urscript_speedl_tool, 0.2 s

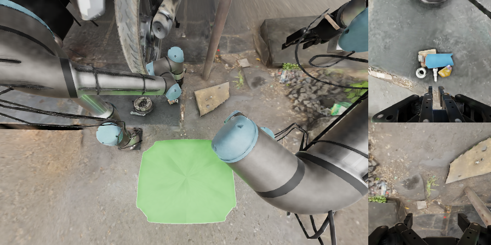R 486 331 470, 2 88 48, -100 2 0, 88. L -45 672 473, -1 100 0, -31 0 95, 15. Camera 744, -1 95 32, 100 1 0

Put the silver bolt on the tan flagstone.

speedl(in_tool([0.000, 0.000, 0.000, 0.00, 0.00, 0.00]), a=5) # right
rq_move(0) # right
speedl(in_tool([-0.004, -0.001, 0.000, 0.00, 0.00, 0.00]), a=5) # left
rq_move(209) # left
